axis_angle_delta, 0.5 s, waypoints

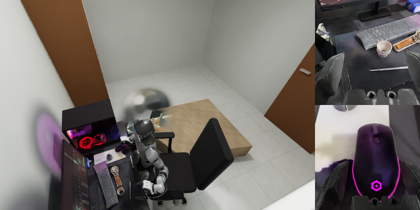R 180 -207 16, 80 1 -61, 1 -100 -1, 72. L 173 282 182, 90 -35 -28, -35 -94 5, 84. Camera 188 689 1372, -29 -67 -69, -92 40 0

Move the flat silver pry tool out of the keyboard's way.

right position: -0.2 0.0 4.4; rotation: 0.79 -0.61 -0.04 0.2; gripper: 7.2
left position: 0.0 0.0 0.0
